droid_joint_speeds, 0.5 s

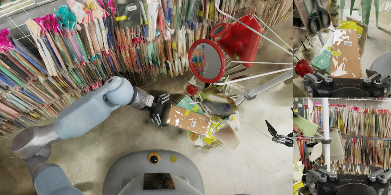R joints -91 71 102 118 24 -30 -77, 298 -447 710, 88 37 -31, 40 -92 2, 104. L joints 11 -53 31 -107 -15 29 64, 325 -85 564, -20 -69 -70, -93 36 -9, 99. Camera 187 30 1536, 22 -1 -98, -3 -100 0

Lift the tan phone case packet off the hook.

[0.00, 0.00, 0.00, 0.00, 0.00, 0.00, 0.00, 0.00, -0.03, -0.02, 0.08, 0.01, -0.03, -0.01, -0.07, 0.05]
